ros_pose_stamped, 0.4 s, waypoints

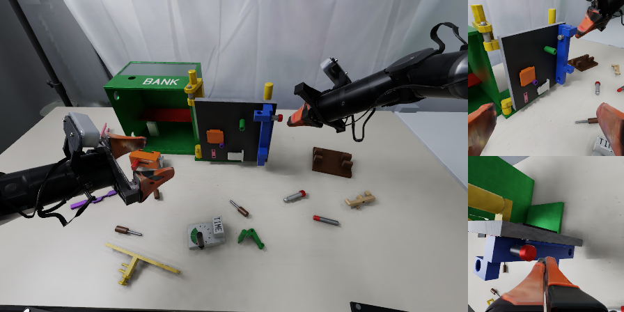R 401 -156 195, 43 62 -66, 8 -75 -65, 0. L 277 145 194, 63 -73 -26, -76 -65 -2, 99. Camera -14 -12 481, 72 0 -70, 0 -100 0
right_pose: {position: {x: 0.4012, y: -0.1556, z: 0.1946}, orientation: {x: -0.910, y: 0.040, z: -0.221, w: 0.348}}
right_gripper: {position: 0.0000}
left_pose: {position: {x: 0.2774, y: 0.1447, z: 0.1944}, orientation: {x: 0.720, y: -0.337, z: 0.554, w: 0.246}}
left_gripper: {position: 0.0995}

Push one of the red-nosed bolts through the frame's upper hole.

right_pose: {position: {x: 0.4083, y: -0.1540, z: 0.1949}, orientation: {x: -0.907, y: 0.043, z: -0.230, w: 0.352}}
left_pose: {position: {x: 0.2773, y: 0.1446, z: 0.1946}, orientation: {x: 0.720, y: -0.337, z: 0.554, w: 0.246}}
left_gripper: {position: 0.0998}
